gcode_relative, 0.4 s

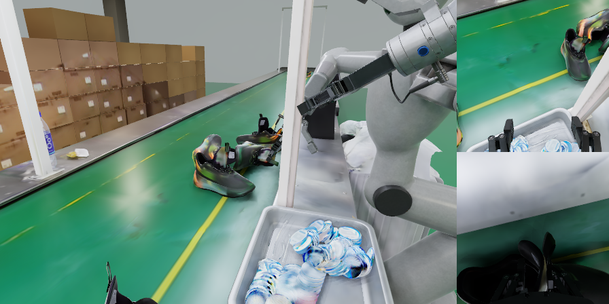R 417 -124 51, 44 7 -89, 12 98 13, 23. L 255 425 377, 76 -31 -57, -37 -93 0, 70. Camera 249 939 463, 30 -89 -34, -95 -32 0

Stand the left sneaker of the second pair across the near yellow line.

T1 G91 G1 X0.0 Y0.7 Z3.0 A0.0 B0.7 C0.0 S0.0
